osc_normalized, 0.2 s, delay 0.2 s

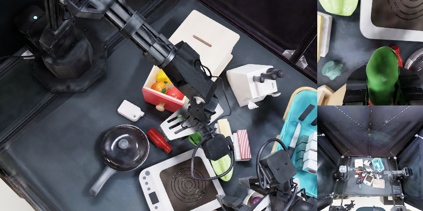R -12 -86 156, -5 72 -69, -91 25 32, 60. L 43 88 41, -14 3 -99, -95 29 14, 13. Camera -184 -47 849, 28 26 -92, 67 -74 -1

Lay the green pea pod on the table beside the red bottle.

[0.000, 0.000, 0.000, 0.000, 0.000, 0.000, -1.00, -0.006, -0.008, 0.003, -0.059, -0.090, 0.177, 0.98]
